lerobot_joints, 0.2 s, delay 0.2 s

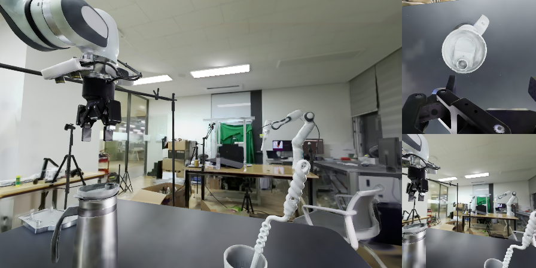R joints 14 -28 2 -148 2 119 15, 367 106 362, -1 -1 -100, 0 100 -1, 85. Camera 94 -330 352, 90 42 7, 43 -90 0
{"j1.pos": 14.3, "j2.pos": -28.2, "j3.pos": 1.7, "j4.pos": -148.2, "j5.pos": 1.6, "j6.pos": 119.2, "j7.pos": 14.7, "grip.pos": 100}

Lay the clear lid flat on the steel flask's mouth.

{"done": true}
